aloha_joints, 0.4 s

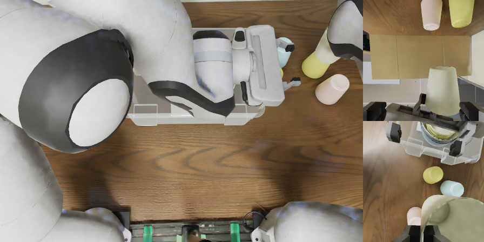R joints -10 -22 -4 -153 3 137 -73, 400 -344 295, 12 3 -99, 97 21 12, 3. L joints -8 23 -32 -130 -122 117 27, 387 -233 254, 4 -100 0, 100 4 0, 78. Camera 30 38 891, 32 -1 -95, 0 -100 1
[-0.146, 0.397, -0.551, -2.270, -2.132, 2.046, 0.470, 1.00, -0.180, -0.386, -0.070, -2.677, 0.050, 2.398, -1.279, 0.04]

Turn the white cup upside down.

[-0.146, 0.398, -0.551, -2.270, -2.132, 2.046, 0.470, 1.00, -0.178, -0.561, -0.053, -2.817, 0.036, 2.367, -1.245, 0.00]
